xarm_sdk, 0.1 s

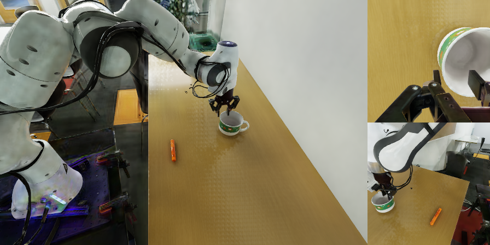R 724 120 131, 10 -3 -99, 96 -27 11, 40. Camera 302 -446 761, 25 65 -72, 94 -35 1
arm.set_servo_cartesian([723.8, 119.6, 131.1, 173.8, 0.0, 74.0])
arm.set_gripper_position(399)

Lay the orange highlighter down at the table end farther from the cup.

arm.set_servo_cartesian([651.0, 109.2, 151.6, 175.9, -0.1, 75.4])
arm.set_gripper_position(447)
